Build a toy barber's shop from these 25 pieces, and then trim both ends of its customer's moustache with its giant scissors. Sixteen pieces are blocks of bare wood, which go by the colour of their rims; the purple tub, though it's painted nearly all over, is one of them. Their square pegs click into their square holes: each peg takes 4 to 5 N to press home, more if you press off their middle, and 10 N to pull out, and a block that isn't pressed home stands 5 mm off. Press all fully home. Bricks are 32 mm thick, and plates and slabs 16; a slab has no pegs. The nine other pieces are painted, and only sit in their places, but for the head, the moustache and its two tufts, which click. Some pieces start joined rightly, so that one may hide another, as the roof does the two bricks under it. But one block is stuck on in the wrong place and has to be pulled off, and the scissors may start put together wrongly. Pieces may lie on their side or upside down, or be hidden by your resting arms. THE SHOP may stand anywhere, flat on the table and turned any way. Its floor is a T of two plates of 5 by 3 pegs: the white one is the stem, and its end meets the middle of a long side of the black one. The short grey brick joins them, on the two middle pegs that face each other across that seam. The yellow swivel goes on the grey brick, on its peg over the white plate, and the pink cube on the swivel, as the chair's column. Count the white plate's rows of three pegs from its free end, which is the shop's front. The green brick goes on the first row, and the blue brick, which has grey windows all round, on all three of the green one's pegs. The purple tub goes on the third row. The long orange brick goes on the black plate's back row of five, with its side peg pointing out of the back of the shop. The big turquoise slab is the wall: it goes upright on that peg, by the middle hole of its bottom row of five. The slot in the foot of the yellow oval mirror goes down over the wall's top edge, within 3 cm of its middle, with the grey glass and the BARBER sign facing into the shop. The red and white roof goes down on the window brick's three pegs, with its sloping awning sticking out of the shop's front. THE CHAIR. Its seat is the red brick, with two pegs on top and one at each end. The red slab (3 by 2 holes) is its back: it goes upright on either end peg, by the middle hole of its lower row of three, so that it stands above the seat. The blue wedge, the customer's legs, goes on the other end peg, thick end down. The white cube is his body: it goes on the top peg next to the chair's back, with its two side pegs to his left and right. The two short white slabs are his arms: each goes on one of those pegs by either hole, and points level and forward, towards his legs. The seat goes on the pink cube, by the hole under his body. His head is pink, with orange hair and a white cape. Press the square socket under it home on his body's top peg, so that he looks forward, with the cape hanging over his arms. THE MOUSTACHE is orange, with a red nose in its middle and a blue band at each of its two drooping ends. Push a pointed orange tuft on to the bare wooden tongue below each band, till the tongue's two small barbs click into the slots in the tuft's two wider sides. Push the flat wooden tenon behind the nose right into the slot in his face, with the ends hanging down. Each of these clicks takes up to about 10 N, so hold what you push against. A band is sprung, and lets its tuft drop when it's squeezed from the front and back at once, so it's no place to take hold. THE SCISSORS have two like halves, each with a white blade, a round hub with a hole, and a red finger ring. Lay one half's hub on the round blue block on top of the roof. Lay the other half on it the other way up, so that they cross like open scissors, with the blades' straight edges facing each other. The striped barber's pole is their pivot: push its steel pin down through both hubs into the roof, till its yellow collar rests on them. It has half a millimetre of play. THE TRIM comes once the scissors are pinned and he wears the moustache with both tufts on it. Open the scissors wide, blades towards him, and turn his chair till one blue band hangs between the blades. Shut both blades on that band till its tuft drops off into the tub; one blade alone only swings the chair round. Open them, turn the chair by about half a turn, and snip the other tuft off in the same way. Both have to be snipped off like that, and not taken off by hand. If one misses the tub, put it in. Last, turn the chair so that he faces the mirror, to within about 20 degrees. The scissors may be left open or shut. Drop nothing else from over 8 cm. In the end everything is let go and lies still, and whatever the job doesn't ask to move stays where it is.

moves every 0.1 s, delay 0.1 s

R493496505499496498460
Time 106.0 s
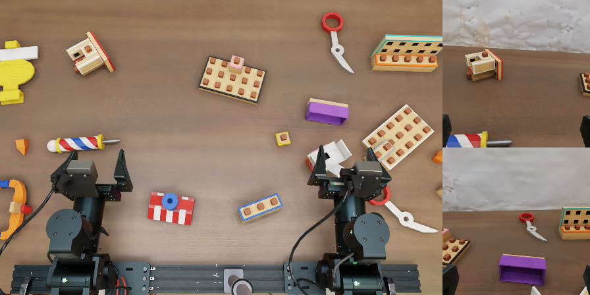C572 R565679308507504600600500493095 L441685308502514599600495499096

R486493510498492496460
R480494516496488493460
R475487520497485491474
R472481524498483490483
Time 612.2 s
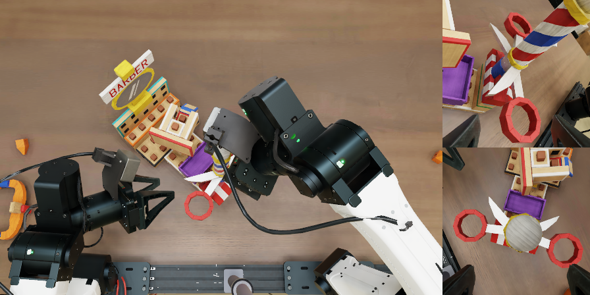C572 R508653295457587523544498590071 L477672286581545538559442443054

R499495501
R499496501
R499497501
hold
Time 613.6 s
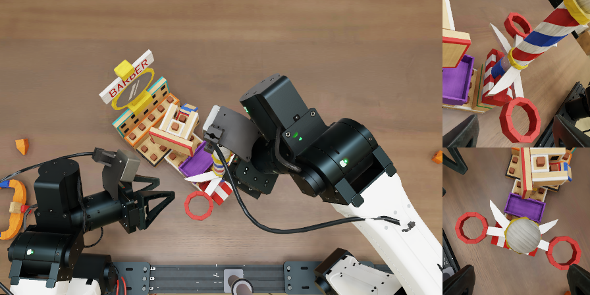C572 R508652295456586524543498590071 L477672286581545538559442443056

R502509499498501497500
R508497498499502498500 L496504508498495503500
R514485496500502499500 L491508516496490505500
R524491505504508499500 L487513520493486506500
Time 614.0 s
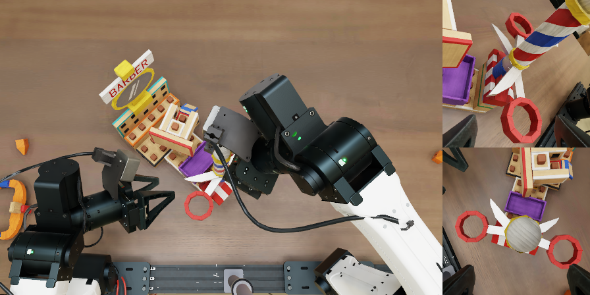C572 R509652295457587523544498590071 L477673287580546539560443445058

R531503513507513498500 L485516519491485506500
R530514514506514497500 L487514514492487505500
R531517516507515497500 L486515513491486505500
R532516519508517498500 L484518513490484506500
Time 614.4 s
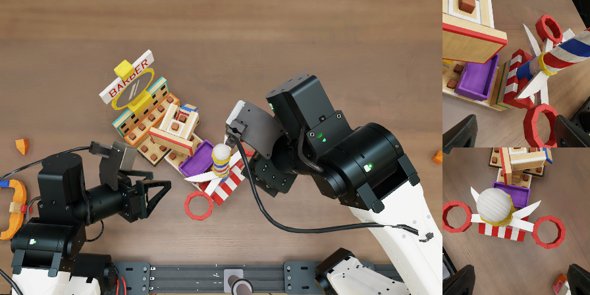C572 R517652297461587530553495585071 L474677292572554544569442458058

R531515517508516499500 L484517512490485505500
R533514516508517499500 L483519512490484505500
R534515516508517499500 L481521511489483506500
R531514514507516498500 L482520510490485506500
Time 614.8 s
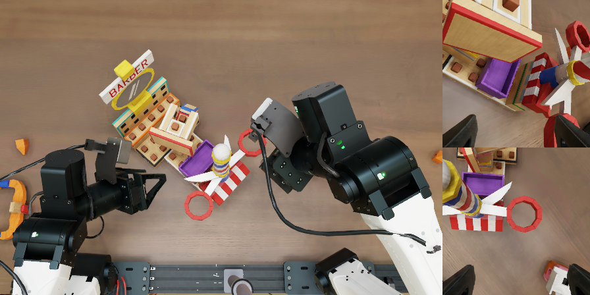C572 R528658301468586539565490575071 L470681295563561548577442473058

R533516514507516498500 L480522509490484506500
R534517515507516498500 L479523508490483506500
R532516514506515498500 L481521506491484506500
R532515514507515497500 L479523505490483506500
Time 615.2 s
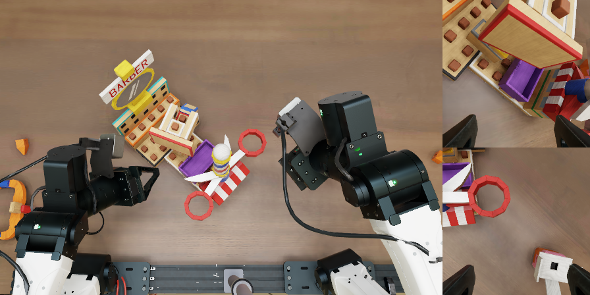C572 R537663303476586545575487564071 L466686298554568550582444487058

R534516514507516497500 L477525505489481507500
R531515512507514497500 L479523504490484506500
R531515512507514497500 L476524503490482507500
R531515513507514497500 L473525502489479508500
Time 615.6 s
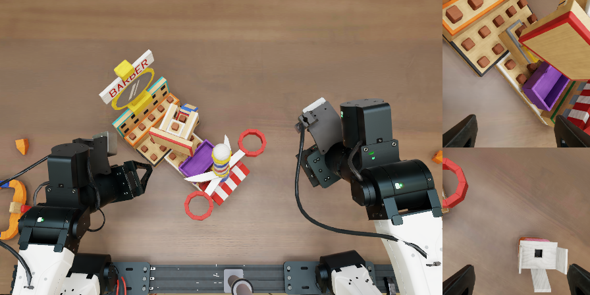C572 R548669306486585550585484551071 L461691300543575550585448505058

R533515513507515497500 L470527501488477509500
R532513514507514497500 L467527500488475510500
R525510513507511497500 L466527499489475510500
R521507512507510497500 L464527497490474511500
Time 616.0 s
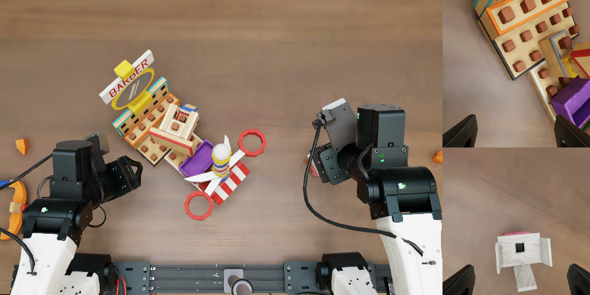C572 R558675308496584554591481537071 L453697301526584548586457528058

R514504509507506498500 L463525495490474512500
R509500507506504498500 L462524494491473513500
R505499505505503498500 L461522493491473513500
R503499504504502498500 L461521491492473514500
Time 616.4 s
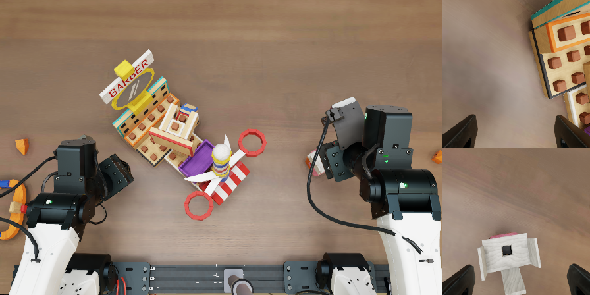C572 R562677310499583556593480531071 L445703301508589545580468550058

R503500503503502498500 L460518489493473515500
R503500502503502499500 L460517487493473515500
R503500502503502499500 L460515485494474516500
R503500502503502499500 L460514484494474517500
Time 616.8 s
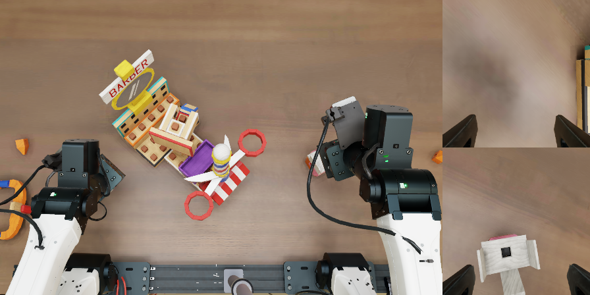C572 R562677310499582557593479531071 L435708300488591539569480569058

R503500502503502498500 L460511482495474518500
R503500502503502498500 L459509482496474519500
R503500502503502498500 L459506480497474520500
R503500502503502499500 L459504479498475521500
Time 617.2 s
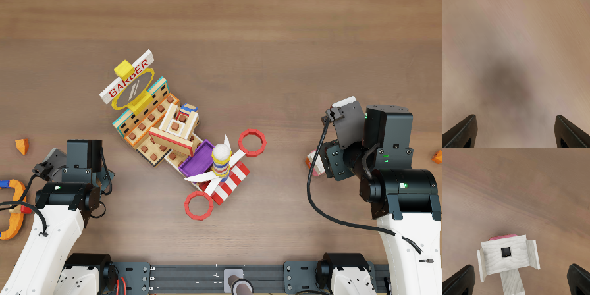C572 R562677310499582557593479531071 L426711298468590530554491584058

R503500502503502499500 L460501478498476522500
R502500502 L461499477499476523500
R502501502 L462496476499477523500
R502501501 L463495474499478524500
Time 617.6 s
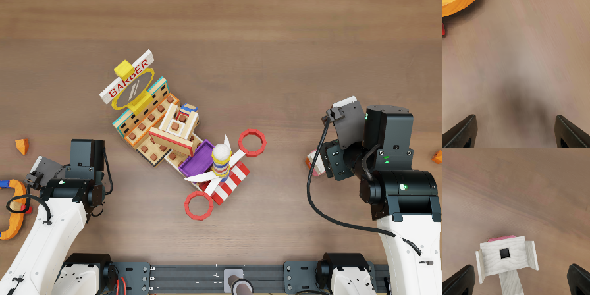C572 R562676311500581558593479530071 L417711295448583522536498593058

R502502501 L465492473500480525500
R501502501 L467490473500481525500
R501502501 L468486473501482526500
R502501501 L469484474501484527500
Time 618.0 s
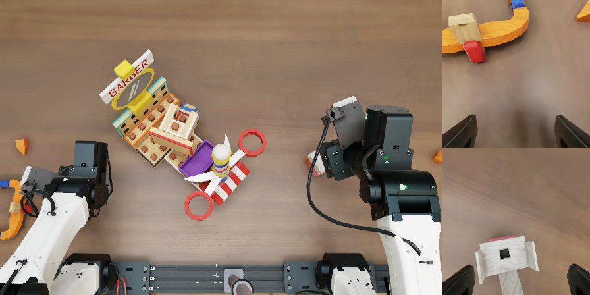C572 R562676311500581558593479530071 L410711292433573514520501598058

R502501501 L477487478500488521500
R502501501 L479487479499490520500
L480486481499491519500
R502501501 L481488481498492518500
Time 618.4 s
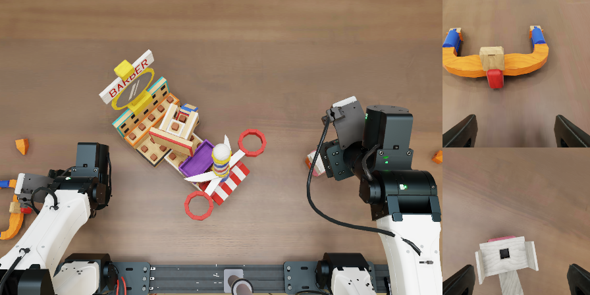C572 R562676311500581558593479530071 L403708289420559507507498600058

R501501501 L483492483497495515500
L484495485497497512500
L485497487496498510500
L487496489495499508500
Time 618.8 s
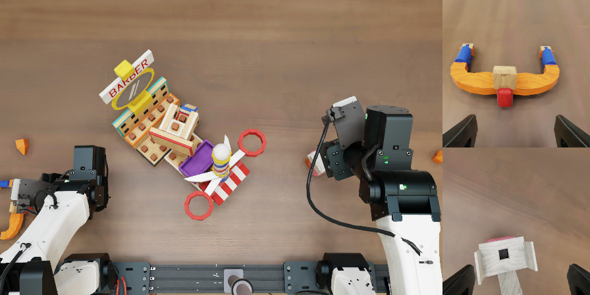C572 R563676311500581558593478530071 L399707286415552503501495600058

L488496492495499507500
L489498491495500506500
L491499490494500506500
L494498490494500505500
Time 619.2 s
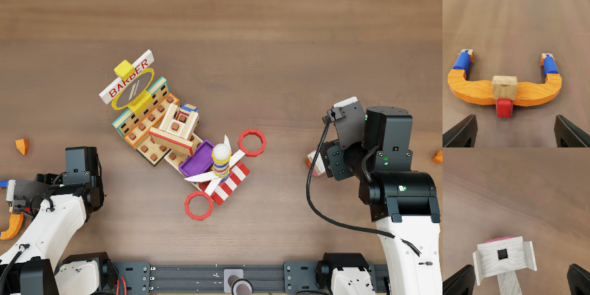C572 R563677311501581559593478529071 L396707286414550503500494600058

L496497491494500505500
L496497490494500505500
L497497489494499505500
L497497488494499505500
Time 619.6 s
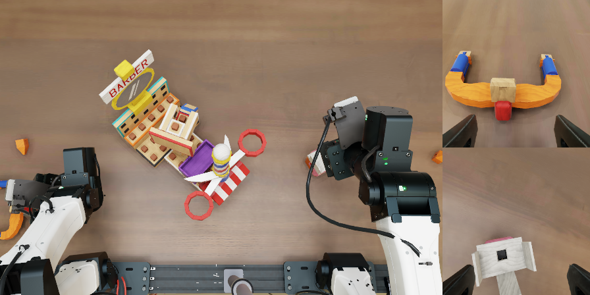C572 R563677311502581559593478528071 L396708287413550504501494600058

L497497488493499505500
L497497487493499505500
L497497487493499505500
L497497487493499505500
L497497488493499505500
L497497488493499505500
L498498489494499504500
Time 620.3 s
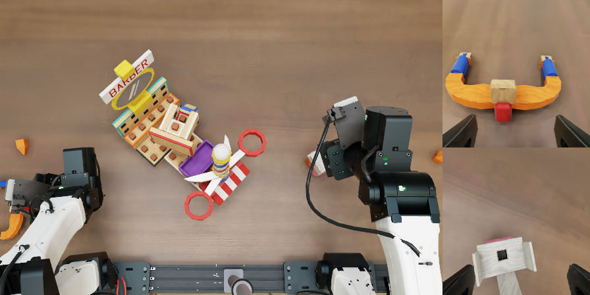C572 R563677311501581559593478528071 L396707287413549504501495600058

L498499489494499503500
L498499489494499503500
L498499490495499503500
L498499490495499503500
L495504488493499502500
L491509486492499502500
L488510486491499502500
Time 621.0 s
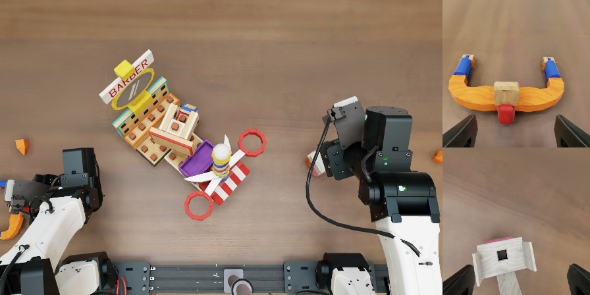C572 R563677311501581559593478528071 L395708285413548502500496600058

L488510490492500502500
L488507496494501501500
L489507498496501501500
L489507499497502500500
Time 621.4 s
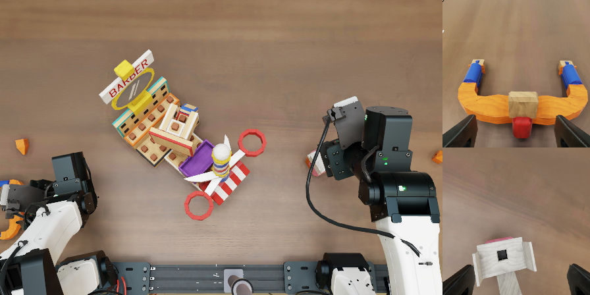C572 R563677311501581559593478528071 L391710283412547498498501600058

L490508500
L491507501498502500500
L492507502
L494506501
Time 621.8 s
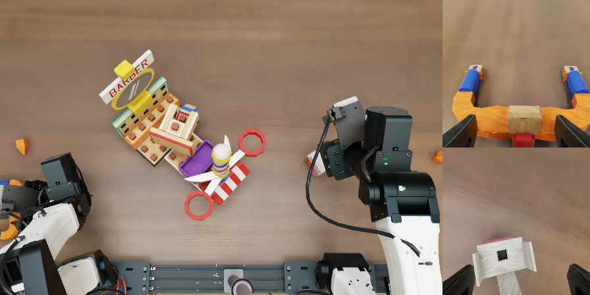C572 R563677311501581559593478528071 L388711283412547498498502600058

L495505500
L495505500
L497504499
L499504498
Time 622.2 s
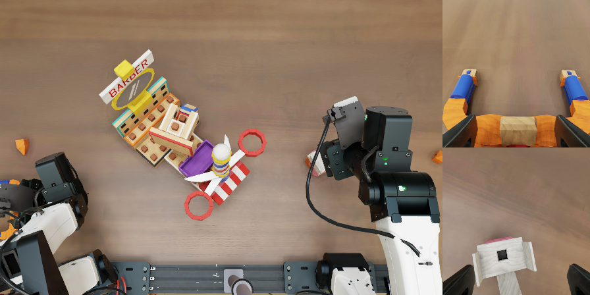C572 R563677311501581559593478528071 L385712284412547499499501600058

L501502498500501500500
L501500498501500500500
L501500497
L501500498
